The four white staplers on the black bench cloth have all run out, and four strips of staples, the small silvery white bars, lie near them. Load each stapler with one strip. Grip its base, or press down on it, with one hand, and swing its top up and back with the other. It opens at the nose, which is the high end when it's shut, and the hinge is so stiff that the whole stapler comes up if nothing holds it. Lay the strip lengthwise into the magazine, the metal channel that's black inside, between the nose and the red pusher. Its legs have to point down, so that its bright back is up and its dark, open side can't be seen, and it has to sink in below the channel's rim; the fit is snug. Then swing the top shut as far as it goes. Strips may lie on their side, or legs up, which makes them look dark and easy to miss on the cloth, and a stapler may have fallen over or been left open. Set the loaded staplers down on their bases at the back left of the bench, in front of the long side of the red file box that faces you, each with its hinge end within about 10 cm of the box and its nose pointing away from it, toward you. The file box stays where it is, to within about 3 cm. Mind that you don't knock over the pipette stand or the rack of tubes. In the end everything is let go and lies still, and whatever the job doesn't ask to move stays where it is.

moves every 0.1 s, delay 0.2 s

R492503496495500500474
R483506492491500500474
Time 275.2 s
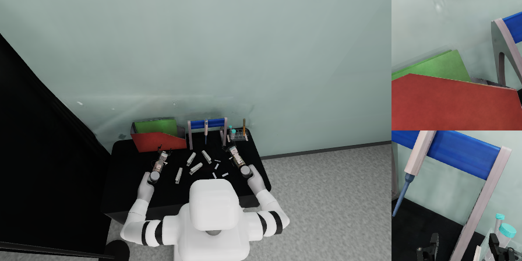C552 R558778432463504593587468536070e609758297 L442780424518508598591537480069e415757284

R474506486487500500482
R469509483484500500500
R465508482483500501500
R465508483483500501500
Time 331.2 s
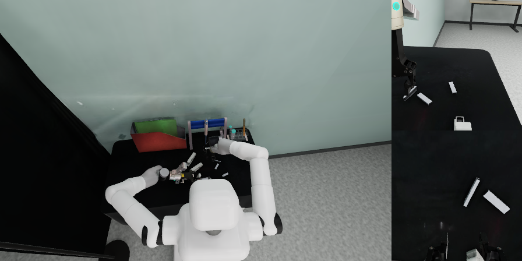C552 R532798414497599510514511402044e575693352 L505793371589543513514500401020e404716317

R508503515 L512503501499501519490
R503502504 L512503500499501519490
L512504500499501519490
L512504500499501519490e520493518
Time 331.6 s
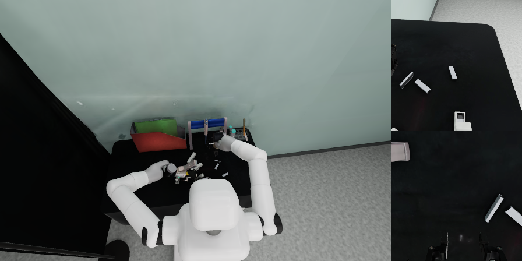C552 R535799421495599512513513402044e575696352 L508795371574566510514499401020e407710322

L512505500499501518490e524495519
L513505500498501518490
L512506501498501519490
L511506502499501519490
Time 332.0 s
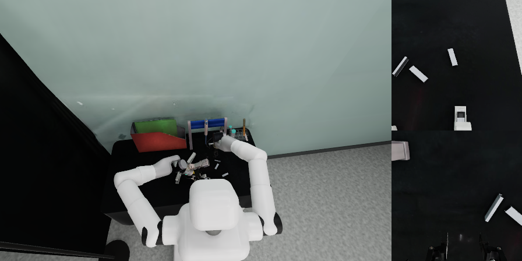C552 R535799421495599512513512402044e575696352 L512798371553584507514499401020e416707330

L510507502499501519490
L509508502499501519490
L507505501500501511490
L506505501500500509490
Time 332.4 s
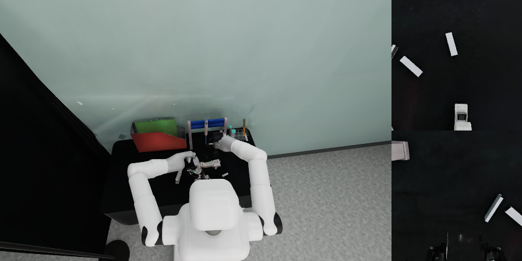C552 R535799421495599512513512402044e575696352 L514801372528596503514500401020e430704339

L501507502499499512490
L505507501499501512490
L504506500499501511490
L503507501499500511490
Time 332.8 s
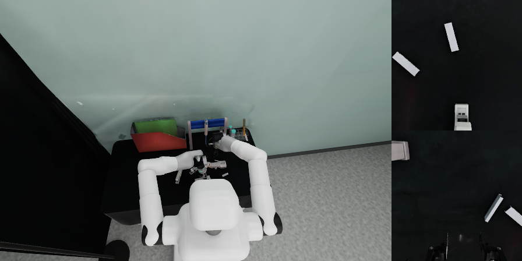C552 R535799421495599512513512402044e575696352 L516804372513599502514500401020e442703342

L503507501499500511490e537492503
L502505501499500509490e531491502
L500504500500501505490
L499504499
